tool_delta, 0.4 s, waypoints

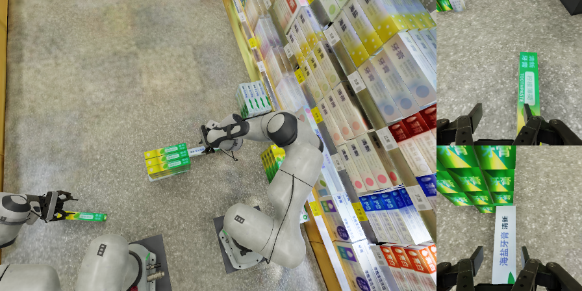R 62 1230 413, -45 88 -14, -28 1 96, 58. L -585 1224 63, 54 84 -1, 0 -1 -100, 63. Camera 1317, 12 94 33, 99 -13 0

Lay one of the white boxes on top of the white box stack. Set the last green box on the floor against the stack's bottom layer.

R485501490500493499506 L468525489498500505499
